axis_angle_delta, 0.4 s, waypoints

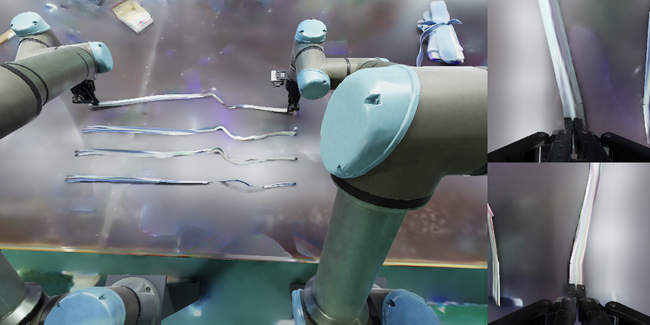R 639 -162 22, 0 0 -100, 100 -3 0, 4. L 661 561 24, 0 0 -100, -100 3 0, 4. Camera 81 7 765, 42 0 -91, 1 -100 0

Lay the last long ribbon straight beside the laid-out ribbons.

right position: 0.0 -0.2 0.2; rotation: -0.04 -0.84 -0.54 0.2; gripper: 0.0
left position: 0.1 0.2 0.0; rotation: 0.07 -0.20 0.98 0.1; gripper: 0.0
